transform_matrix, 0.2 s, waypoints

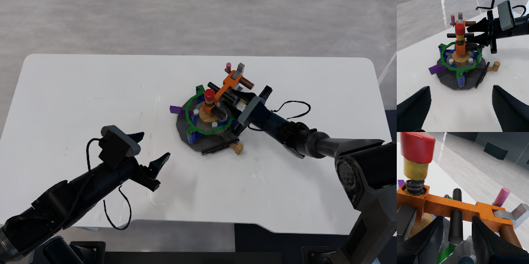R 421 -70 120, 67 71 -23, 74 -59 32, 31. L 230 116 236, 67 -52 -53, -62 -79 0, 69. Camera 2 1 852, 40 2 -92, 2 -100 -1
right matrix: -0.090 0.741 0.666 0.421 0.384 -0.591 0.710 -0.070 0.919 0.319 -0.231 0.120; gripper: 0.031
left matrix: 0.420 -0.616 0.666 0.230 -0.327 -0.788 -0.522 0.116 0.846 0.001 -0.533 0.236; gripper: 0.069

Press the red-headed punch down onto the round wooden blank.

right matrix: -0.087 0.747 0.659 0.411 0.388 -0.584 0.713 -0.078 0.918 0.318 -0.239 0.120
left matrix: 0.420 -0.616 0.666 0.230 -0.330 -0.787 -0.521 0.116 0.845 -0.001 -0.534 0.235; gripper: 0.070
